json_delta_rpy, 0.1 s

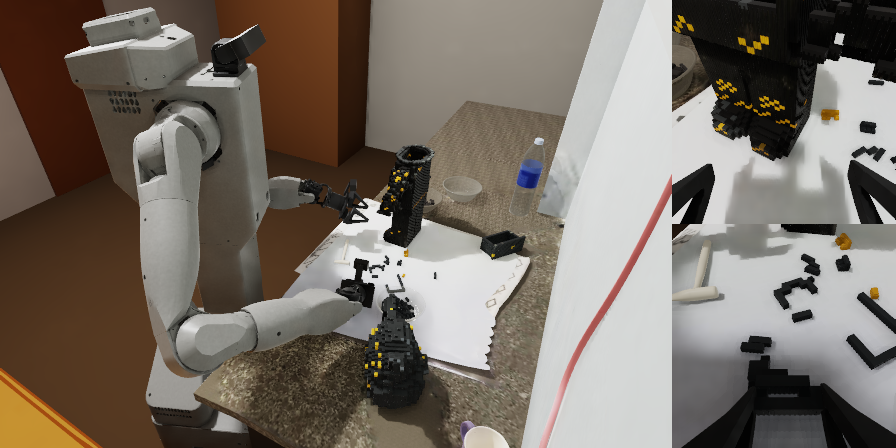R 445 -54 38, 19 84 -50, 97 -22 -1, 43. L 441 253 122, 92 2 -38, 2 -100 -2, 89. Camera 450 -1053 964, -7 82 -56, 100 9 0

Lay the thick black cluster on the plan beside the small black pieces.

{"right": {"position": {"x": 0.2, "y": 0.3, "z": -1.8}, "grip": 0.35}}
